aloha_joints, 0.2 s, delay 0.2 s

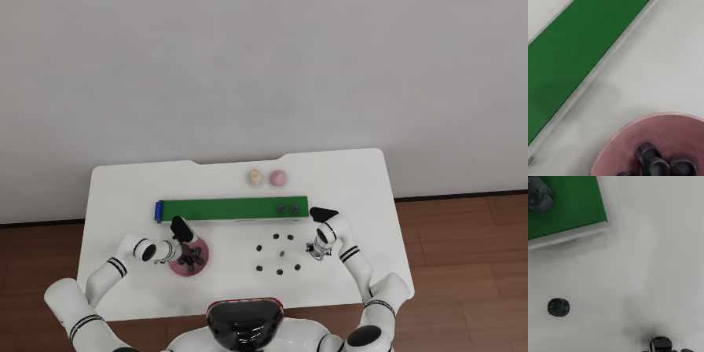R joints 28 106 -110 -74 36 85 43, 298 -241 17, 0 0 -100, -25 -97 0, 1. L joints -34 -82 139 76 -74 -50 23, 327 207 40, 10 -25 -96, -84 -54 5, 24. Camera 65 -43 1296, 40 -2 -92, -8 -100 -1
[-0.595, -1.435, 2.435, 1.331, -1.289, -0.876, 0.407, 0.39, 0.483, 1.848, -1.918, -1.292, 0.624, 1.487, 0.751, 0.01]

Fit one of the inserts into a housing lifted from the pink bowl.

[-0.596, -1.435, 2.434, 1.327, -1.289, -0.877, 0.409, 0.28, 0.482, 1.849, -1.918, -1.293, 0.623, 1.487, 0.752, 0.00]
